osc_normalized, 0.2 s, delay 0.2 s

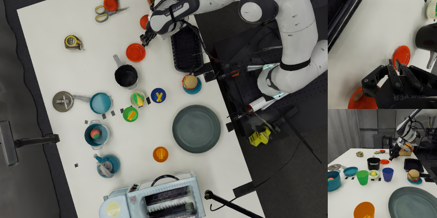R 531 -410 28, 48 25 -84, 77 35 54, 18. Camera 586 53 1369, -3 -8 -100, -95 32 0

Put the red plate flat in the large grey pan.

[0.032, 0.013, -0.003, 0.000, 0.000, 0.000, 0.60]
